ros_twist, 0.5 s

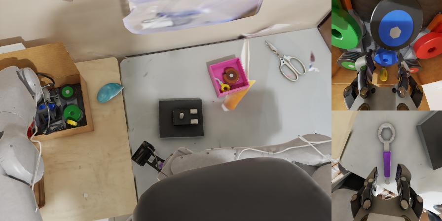R 237 12 42, 8 8 -99, 71 -70 0, 50. L 519 388 42, 7 3 -100, -26 97 1, 61. Camera 183 36 1088, 23 -4 -97, -16 -99 0

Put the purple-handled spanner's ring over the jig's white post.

right_twist: {linear: {x: 0.000, y: 0.000, z: 0.000}, angular: {x: 0.00, y: 0.00, z: 0.00}}
right_gripper: {position: 0.051}
left_twist: {linear: {x: 0.006, y: -0.001, z: 0.006}, angular: {x: 0.00, y: -0.01, z: 0.00}}
left_gripper: {position: 0.020}
